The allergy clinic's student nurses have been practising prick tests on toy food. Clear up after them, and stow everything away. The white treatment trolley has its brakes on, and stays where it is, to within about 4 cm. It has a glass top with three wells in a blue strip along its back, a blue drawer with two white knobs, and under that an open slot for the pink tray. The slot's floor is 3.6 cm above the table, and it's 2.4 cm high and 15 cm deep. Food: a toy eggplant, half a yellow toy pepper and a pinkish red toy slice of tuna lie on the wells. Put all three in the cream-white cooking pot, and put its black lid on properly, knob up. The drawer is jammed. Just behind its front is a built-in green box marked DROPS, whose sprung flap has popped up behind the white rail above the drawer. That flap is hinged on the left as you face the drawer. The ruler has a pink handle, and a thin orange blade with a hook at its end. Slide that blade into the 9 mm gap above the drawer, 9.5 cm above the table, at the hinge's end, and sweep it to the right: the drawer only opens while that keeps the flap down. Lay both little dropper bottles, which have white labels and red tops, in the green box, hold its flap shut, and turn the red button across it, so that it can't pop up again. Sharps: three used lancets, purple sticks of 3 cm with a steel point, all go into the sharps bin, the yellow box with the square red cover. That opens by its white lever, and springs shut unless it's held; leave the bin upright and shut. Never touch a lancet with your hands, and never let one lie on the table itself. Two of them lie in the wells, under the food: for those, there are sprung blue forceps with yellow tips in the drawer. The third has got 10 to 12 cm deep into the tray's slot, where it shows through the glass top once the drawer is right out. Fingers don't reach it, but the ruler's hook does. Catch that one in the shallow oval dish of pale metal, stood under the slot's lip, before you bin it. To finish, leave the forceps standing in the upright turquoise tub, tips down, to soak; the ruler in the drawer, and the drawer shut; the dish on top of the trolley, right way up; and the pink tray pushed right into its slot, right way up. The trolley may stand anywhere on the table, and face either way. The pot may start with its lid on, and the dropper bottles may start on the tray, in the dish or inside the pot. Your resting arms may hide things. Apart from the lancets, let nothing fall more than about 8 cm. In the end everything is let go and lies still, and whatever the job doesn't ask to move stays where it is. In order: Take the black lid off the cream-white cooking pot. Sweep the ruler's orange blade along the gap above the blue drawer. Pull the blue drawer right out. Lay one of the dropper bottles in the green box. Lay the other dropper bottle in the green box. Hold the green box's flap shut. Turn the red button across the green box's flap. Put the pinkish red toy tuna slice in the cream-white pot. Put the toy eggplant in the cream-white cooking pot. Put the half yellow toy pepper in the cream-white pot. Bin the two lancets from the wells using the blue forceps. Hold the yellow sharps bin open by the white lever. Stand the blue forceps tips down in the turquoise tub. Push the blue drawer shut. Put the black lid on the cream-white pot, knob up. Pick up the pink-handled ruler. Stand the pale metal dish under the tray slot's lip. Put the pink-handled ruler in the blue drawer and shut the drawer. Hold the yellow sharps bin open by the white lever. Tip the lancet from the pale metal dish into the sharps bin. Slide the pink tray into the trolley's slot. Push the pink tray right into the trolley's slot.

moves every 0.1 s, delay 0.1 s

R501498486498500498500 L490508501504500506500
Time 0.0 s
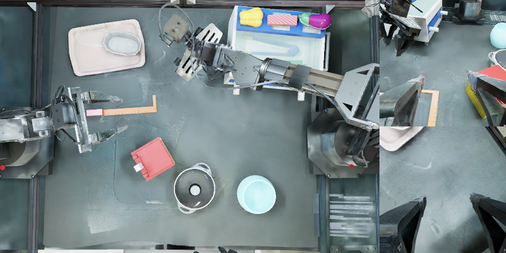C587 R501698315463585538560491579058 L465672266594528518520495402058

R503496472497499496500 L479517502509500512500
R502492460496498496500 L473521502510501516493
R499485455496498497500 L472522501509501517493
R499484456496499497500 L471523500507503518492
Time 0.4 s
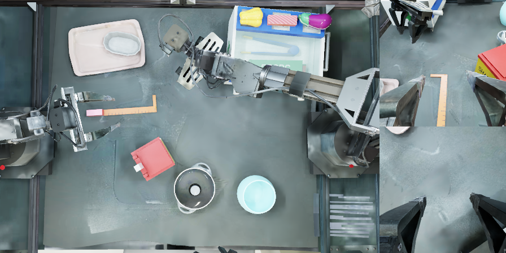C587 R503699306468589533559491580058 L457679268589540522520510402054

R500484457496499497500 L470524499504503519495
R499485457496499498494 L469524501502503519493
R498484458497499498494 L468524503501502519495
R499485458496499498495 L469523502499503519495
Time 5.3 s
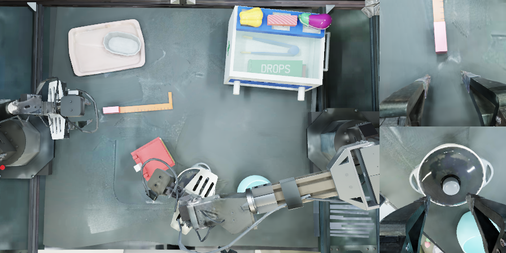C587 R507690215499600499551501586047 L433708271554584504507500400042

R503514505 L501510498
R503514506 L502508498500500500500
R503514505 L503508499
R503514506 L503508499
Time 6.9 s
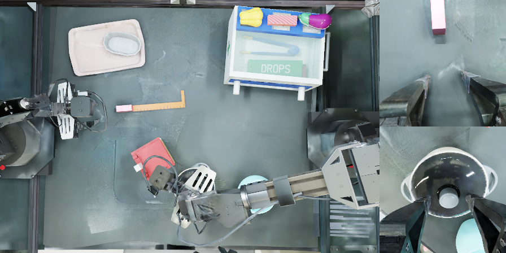C587 R508697216501600499551500586047 L436713271554584504507500400042

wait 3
R500500500500499500462 L509495501
R500500500500499500462 L520489503
R500500500500500500475 L530483506
R500500500500500500484 L534481507502500499500
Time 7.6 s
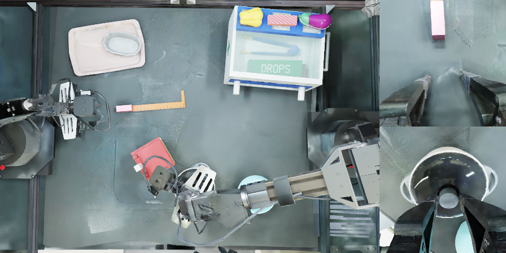C587 R508697216501600499550500586026 L439711271553585503509499400042

R500500500500500500484 L535481508
R500499500500500500484 L534481508
L524487507
L513493505
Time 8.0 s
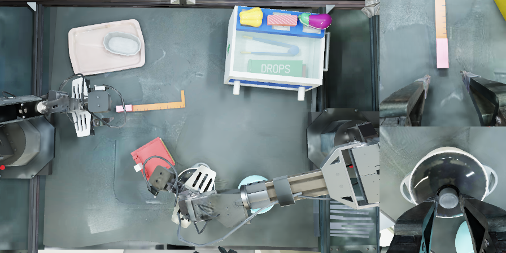C587 R508697216501600499550500586026 L450705273553584505509500400042

R499493499500500501490 L507496504
R498487499 L506496504
R497482499500500502490 L506497503
R495478499499500503490 L503498502
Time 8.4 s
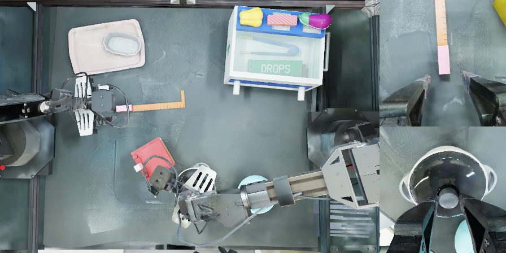C587 R508697216503600500550499586026 L451705273554584505508500400042

R495468500499500504490 L502499501
R496458502499501504490 L502498501
R501456509499502504490
R505457515499503504490
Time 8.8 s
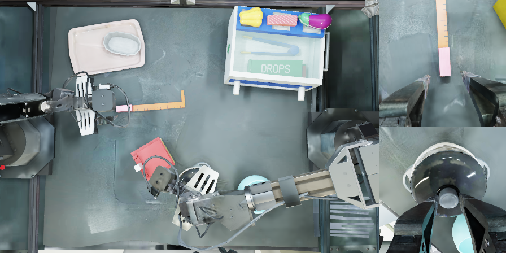C587 R510688217503600500551499586026 L452704274554584505509500400042

R507460521499505503490
R510462523500505502490
R510469527500505501490
R508473530500504501490
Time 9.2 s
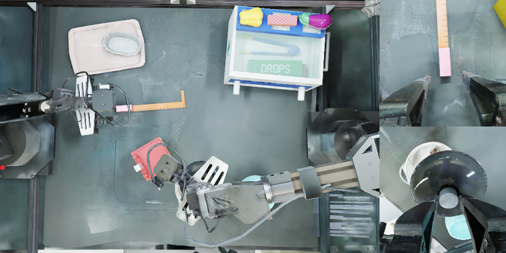C587 R512677225501600499555500583026 L452704274554584505509500400042

R503480536500505502490
R501486539500505502490
R498499538500505501490
R496508536500505500490
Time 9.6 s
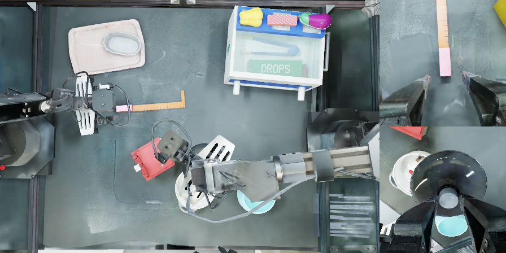C587 R513673237501600499560500580026 L452704274554584505509501400042

R493516532500504500490
R492524527500504500490
R491530521500504500490
R490533517500505500490
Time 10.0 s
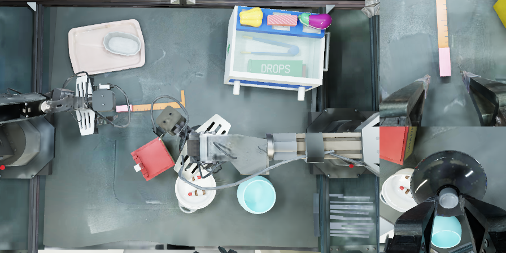C587 R510680247500600499564500577026 L452704274554584505509501400042

R490535515500504500490
R490536513500504500490
R490536513500505500490
R490534511500505500490
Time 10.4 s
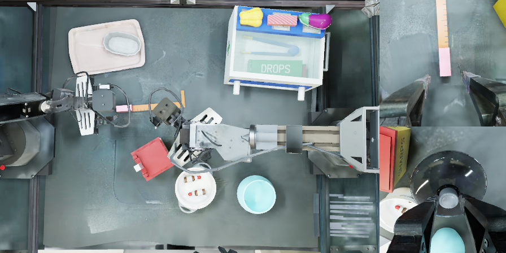C587 R507692252501600499567500574026 L452704274554584505509501400042

R493523508500504500490
R495520506
R496518505500503500490
R497519505
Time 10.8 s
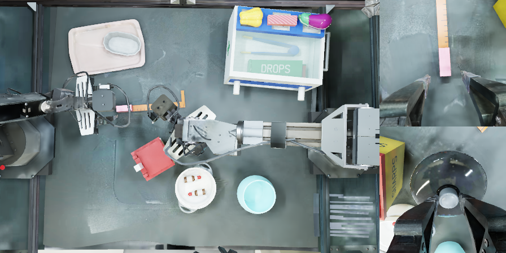C587 R505701254501600499570500572026 L452704274554584505509501400042

R497516505
R498513504
R499511503
R499509502
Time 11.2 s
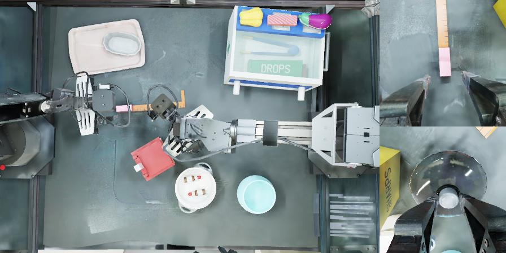C587 R504706255501600499570500571026 L452704274554584505509501400042

R499508501
R500508502
R500508502
R500506502
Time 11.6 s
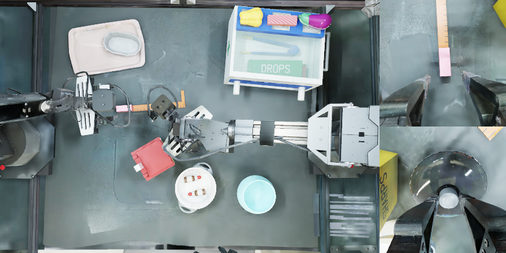C587 R504708255501600499570500571026 L452704274554584505509501400042

R500503502
hold
hold
hold
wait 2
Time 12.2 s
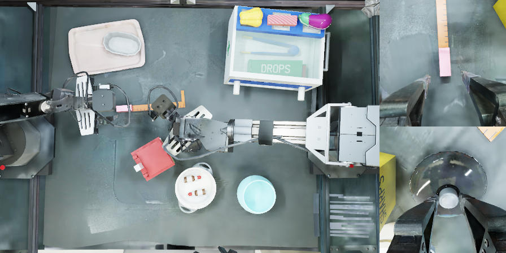C587 R504709255501600499571500571026 L452704274554584505509501400042

hold
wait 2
R500499499500500500520 L507510500
R500499500500500500520 L513520500
R500499500500500500515 L515526500
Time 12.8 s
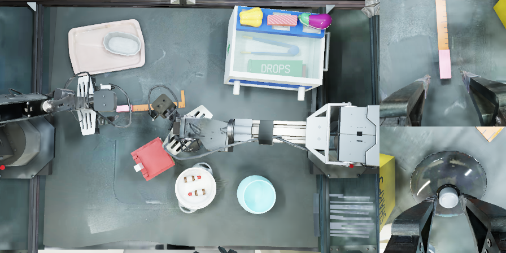C587 R504709255501600499571500570036 L453706274554584505507501400042

L514526501
L508517501497497501500
L503509500497496501500
R502485500500501501500 L499504500
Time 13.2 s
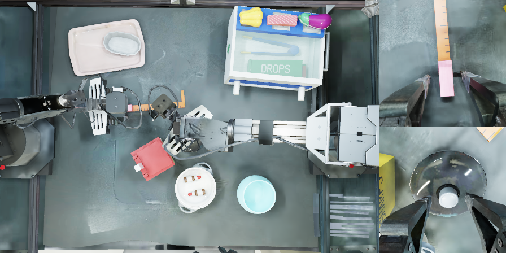C587 R504709255501600499571500570044 L457712274554584505507501400042

R505471501500501502500 L499503500
R516468505501505504500 L498503499
R526474509502509505500 L499503499
R534482511503511505500 L498503499
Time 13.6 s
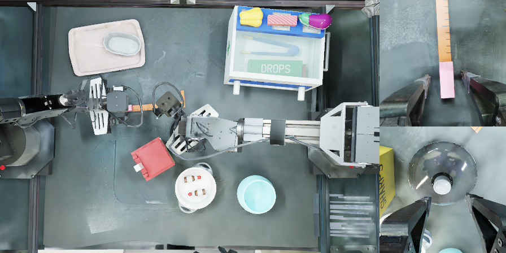C587 R510702256499600500575500566044 L458713274554584505509500400042

R536486512503512506500 L498502499
R537488511503511506500
R536489511504511505500 L498501499
R537490511503511505500
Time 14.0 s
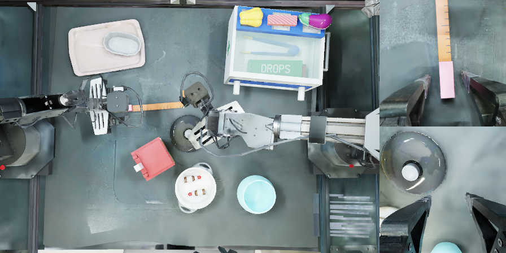C587 R523698260494600504584503554044 L458713274554584505508501400042

R537491511503511505500
R537491512503511505500
R537492512503511504500
R538492511503512504500
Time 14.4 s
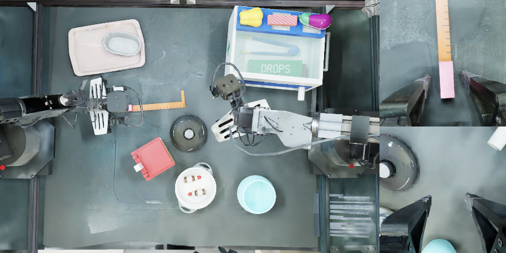C587 R536694264489599509591506542044 L458713274554584505509500400042

R538493511503512504500
R538494511503511503500
R537494512504511503500
R538495511503511503500
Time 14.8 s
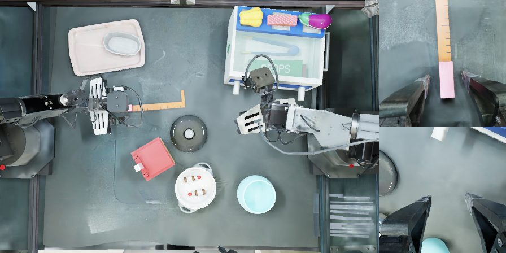C587 R549691267485598515596510527044 L458713274554584505508500400042

R539495511503511503500
R539495511503511503496
R540496511503511502500
R539496511503512502500
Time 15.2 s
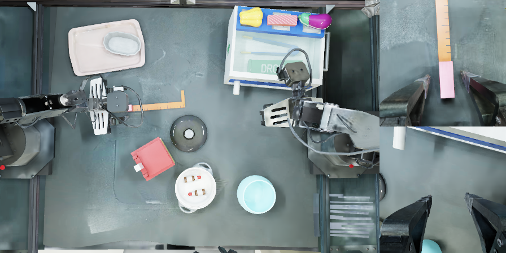C587 R562687271482596521598515514041 L458713274554584505508500400042

R539496511503512502500
R526499507502507500500
R523500507501506499500
R523500506501506499500
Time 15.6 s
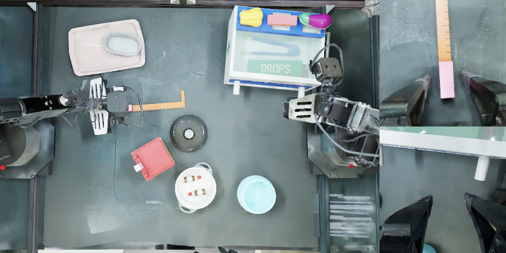C587 R572685274481595526598519504041 L458713274554584505508500400042

R524500507501507500500
R516502504500504499500
R513503503500503498500
R513502503500503498500
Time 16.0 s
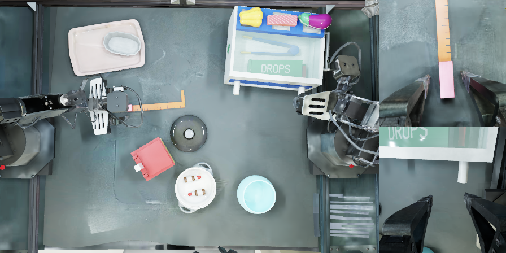C587 R579684276480594529598522496041 L458713274554584505508500400042

R513502503500503498500
R511503503499502498500
R510503502499501498500
R509503502499502498500
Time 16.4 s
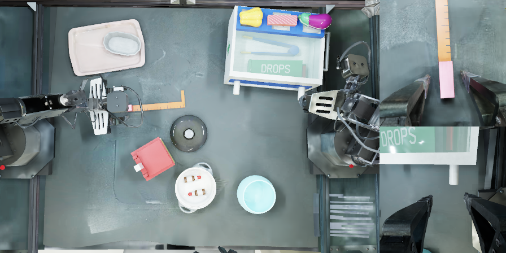C587 R583683277480593531597523493041 L458713274554584505508500400042

R509503502499502498500
R508503501
R506504501
R503504500499500497500
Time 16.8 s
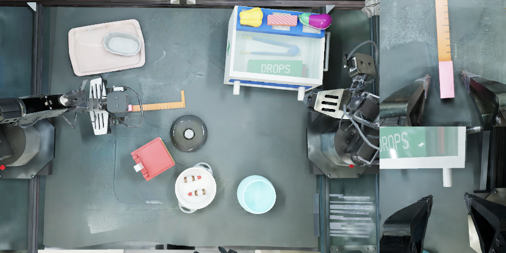C587 R585683277481593531597523491041 L458713274554584505508500400042

R501504500
R500504500
R500504499
R500504499499499497500
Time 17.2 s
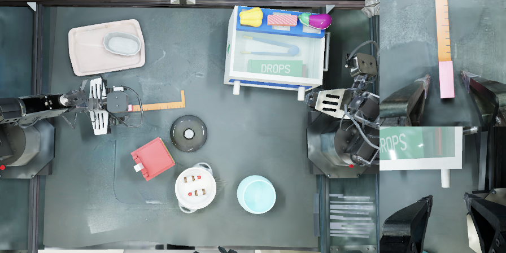C587 R586683277481593532597523490041 L458713274554584505508500400042

R500503500
R500503500
hold
hold
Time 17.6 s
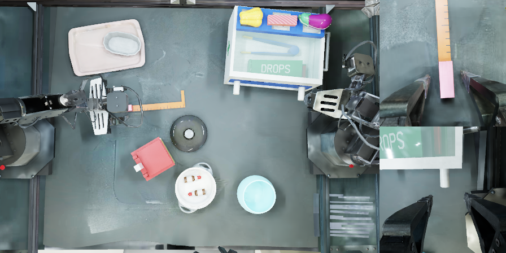C587 R586684277483594531597520490041 L458713274554584505508500400042

hold
hold
L500500500500500500460
L500500500500500500460
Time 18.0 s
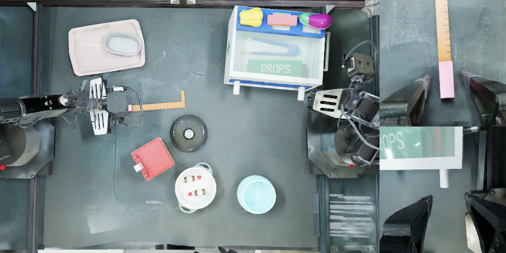C587 R586684277484594531597520490041 L457713274554584504508500400028

L500500502500500500474
L500500502500500500484
L500501502500500500484
L500501502500499500484
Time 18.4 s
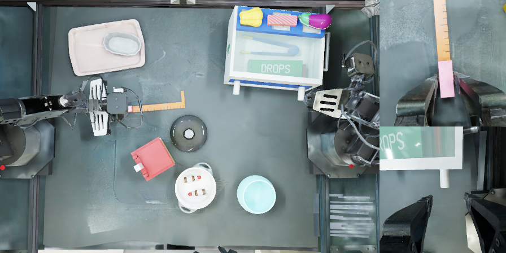C587 R586684277483594531597520490041 L457713273554584504507500400018

L500500502
hold
hold
L500501502
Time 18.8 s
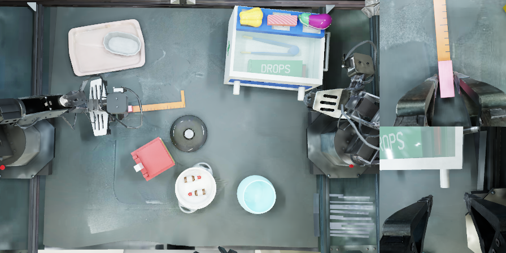C587 R586684277483594531597520490041 L457713273554584504508500400018

L501490501
L500486501
L502474501502501498490
L505474501503503496490
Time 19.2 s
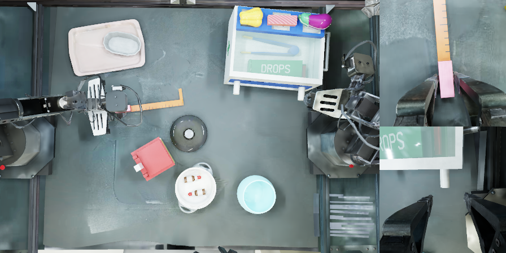C587 R586684277483594531597520490041 L456711274552585505512498401018

L504469496499501492490
L502463493494496489490
L499459490490494488490
L498459488489494488490
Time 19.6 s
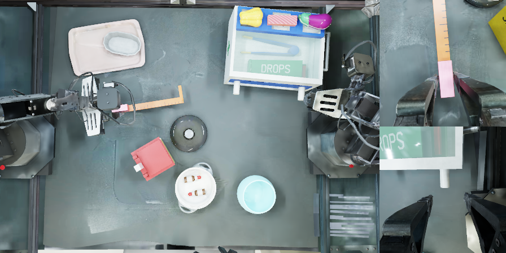C587 R586684277483594531597520490041 L456700272560580502514492401018

L505460485489497491490
L514462482490500493490
L525469481490503498490
L532475478489505502490
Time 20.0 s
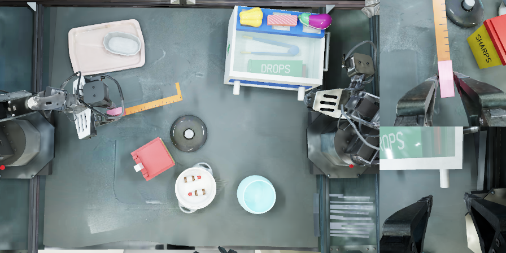C587 R586684277484594531597520490041 L457691268565576495518478404018

L536481476490506506490
L538484477491506509490
L540487478493505510490
L540489479494504511490
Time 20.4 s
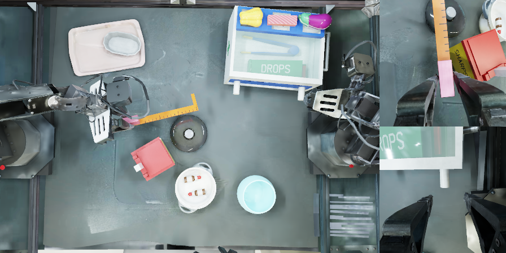C587 R586684277484594531597520490041 L468687261557580482519466408018

L540490479497502511490
L541490479499501512490
L541491478502499511490
L541491479504498510490
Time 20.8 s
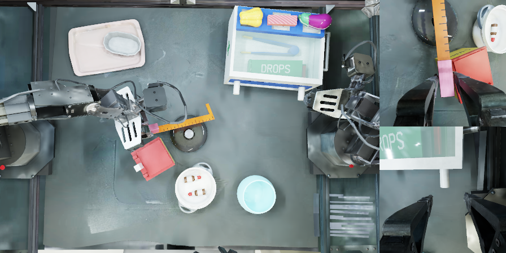C587 R586684277484594531597520490041 L480687255542588478527465410018

L541490479507496509490
L541489479508495508490
L541489478510493505490
L541489479511491504490
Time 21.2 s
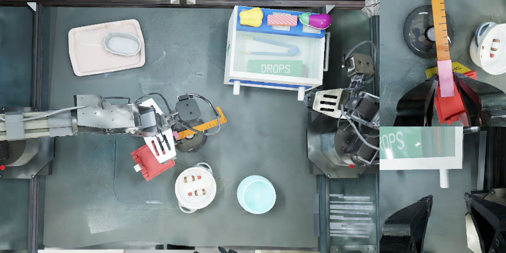C587 R586684277484594531597520490041 L494688249528595489542477412017

L542488480513489501490
L541487480514488499490
L540486481514486496490
L539487482514486495490
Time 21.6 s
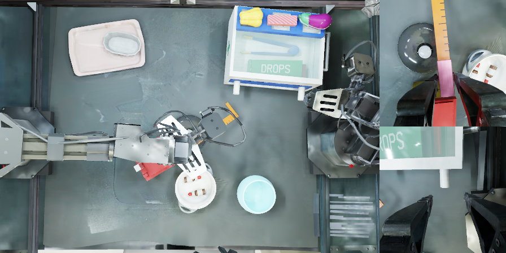C587 R586684277484594531597520490041 L507689245523597509558493419017

L537486483513486493490
L535485484512486491490
L533486487512485489490
L531487490511485489490
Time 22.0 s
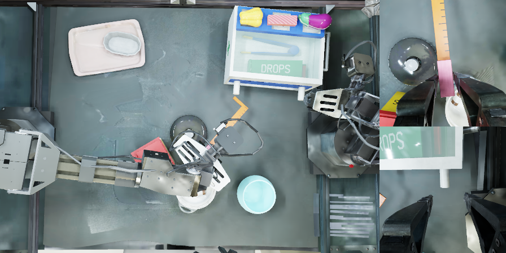C587 R586684277484594531597520490041 L516690242523594526572501431017

L522485491507492491490
L517485499507492491490
L514485505508489491490
L513486506507490492490
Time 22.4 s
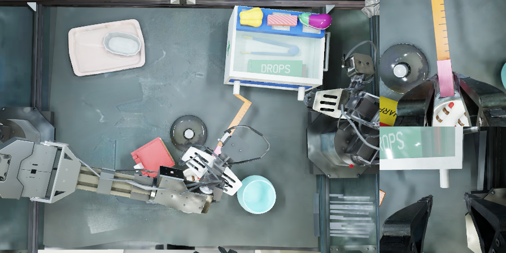C587 R586684277484594531597520490041 L522693242524588540583503444017

L510485504505494493490
L509484504503497494490
L508483503503498494490
L508483503502498494490
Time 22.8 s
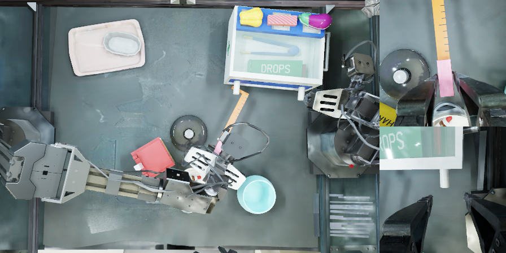C587 R586684277484594531597520490041 L524694245523586546586504449017

L508483504502498494490
L508482505502498494490
L507482504501499495490
L507481501501500495490
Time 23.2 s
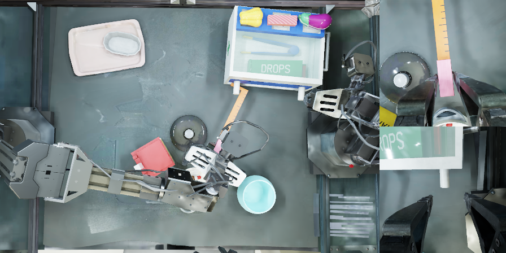C587 R586684277484594531597520490041 L524695247522585548588504452017

L507480499500500495490
L506480499500500495490
L506480499500500495490
L506480499500500495490
L506481499500500496490
L505483500500500496490
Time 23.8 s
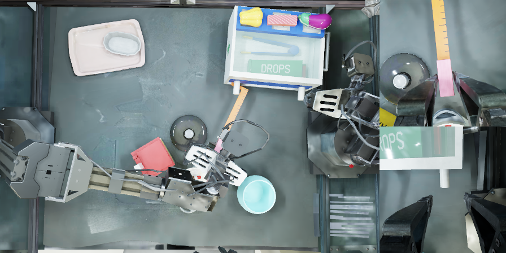C587 R586684277484594531597520490041 L525694247523585548588503452017

L503487500
L502489499
L501491499
L500495499
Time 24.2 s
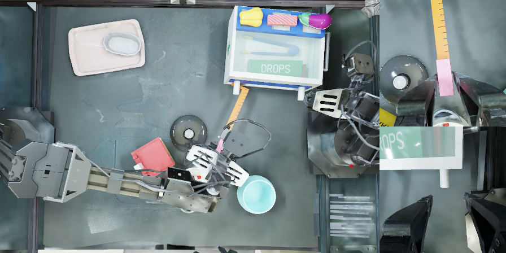C587 R586684277484594531597520490041 L525692247525584548588502452017

L500497499
hold
hold
hold
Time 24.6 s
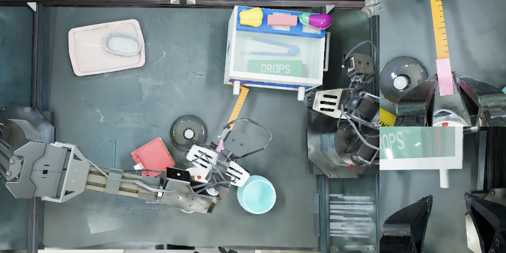C587 R586684277484594531597520490041 L526690247526584548588501452017

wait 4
L506501493
L511501488
L511504489
L509511486501502503490
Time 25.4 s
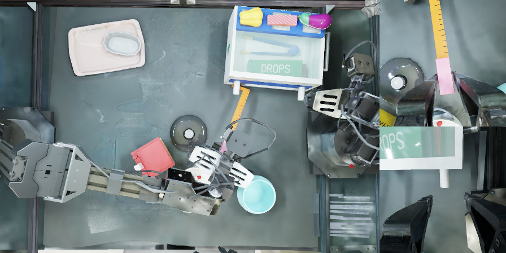C587 R586684277484594531597520490041 L529687246527583548589498454017

L509514485501502503490
L508515486501502503490
L506516488501501503490
L504516492501501503490
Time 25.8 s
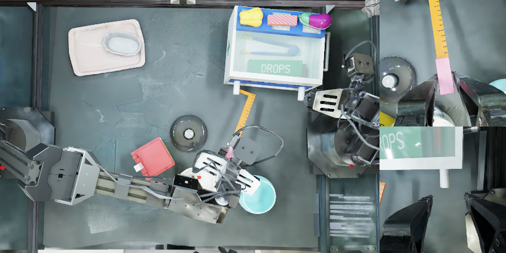C587 R586684277484594531597520490041 L532686242528583548588498453017

L502514494503501503490
L502512496505501503490
L500512496507501503490
L499512496508502502490
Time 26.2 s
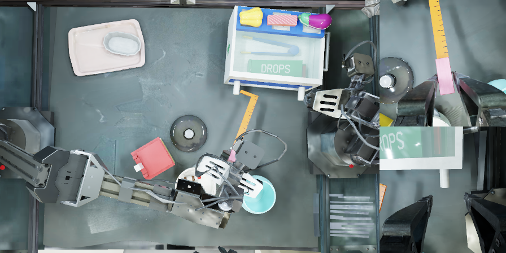C587 R586684277484594531597520490041 L533686242528581552588500453017

L499511496508502502490
L499510497508501502490
L498513498505500503490
L499515499503500502490
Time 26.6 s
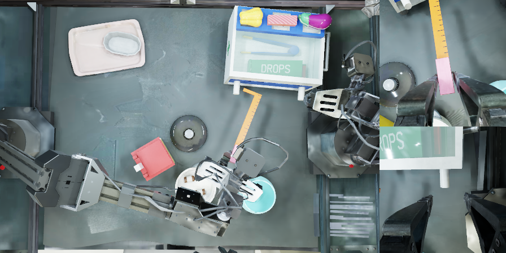C587 R586684277484594531597520490041 L533684241530576557587503452017

L499515499
L499515499501500503490
L498515498501500503490
L498515498501501503490
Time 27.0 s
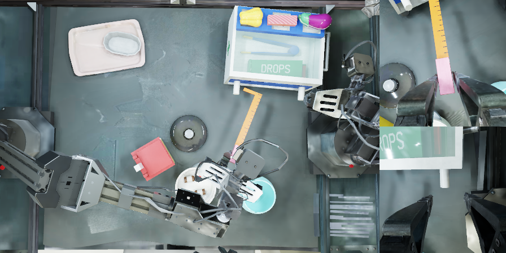C587 R586684277484594531597520490041 L533684241529576558588503452017

L498513498
L499510499
L499507499
L499504500
